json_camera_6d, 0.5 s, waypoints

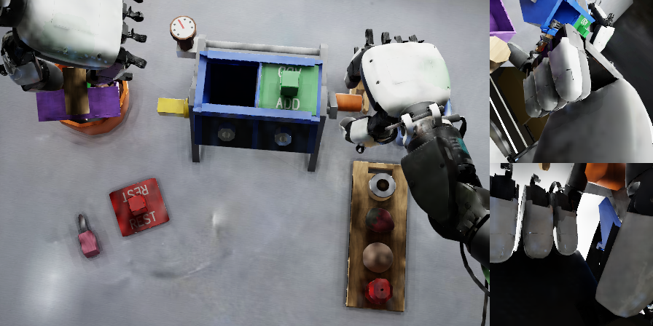R 136 -79 865, -75 -1 66, -9 99 -9, 38, tips 44 105 69, 46 42 75, 27 74 5, 40 74 -9, 51 73 -27. L -175 -86 694, -4 77 63, 98 -9 17, 21, tips 36 -96 68, 35 -48 70, 12 -75 5, 24 -76 -10, 38 -78 -26. Camera 890, 0 -27 -96
{"right": {"position": [0.136, -0.079, 0.865], "rotation": [0.657, 0.130, 0.742, -0.090, 0.992, -0.093], "gripper": 0.038, "thumb": [0.044, 0.105, 0.069], "index": [0.046, 0.042, 0.075], "middle": [0.027, 0.074, 0.005], "ring": [0.040, 0.074, -0.009], "little": [0.051, 0.073, -0.027]}, "left": {"position": [-0.175, -0.086, 0.694], "rotation": [-0.188, -0.629, 0.754, 0.981, -0.087, 0.173], "gripper": 0.021, "thumb": [0.036, -0.096, 0.068], "index": [0.035, -0.048, 0.070], "middle": [0.012, -0.075, 0.005], "ring": [0.024, -0.076, -0.010], "little": [0.038, -0.078, -0.026]}}

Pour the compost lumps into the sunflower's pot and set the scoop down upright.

{"right": {"position": [0.136, -0.079, 0.865], "rotation": [0.657, 0.130, 0.743, -0.090, 0.992, -0.093], "gripper": 0.044, "thumb": [0.044, 0.104, 0.069], "index": [0.046, 0.043, 0.075], "middle": [0.027, 0.074, 0.005], "ring": [0.040, 0.074, -0.009], "little": [0.051, 0.073, -0.027]}, "left": {"position": [-0.148, -0.033, 0.672], "rotation": [-0.238, -0.820, 0.521, 0.963, -0.130, 0.237], "gripper": 0.000, "thumb": [0.036, -0.096, 0.068], "index": [0.035, -0.048, 0.070], "middle": [0.012, -0.075, 0.005], "ring": [0.024, -0.076, -0.010], "little": [0.038, -0.078, -0.026]}}
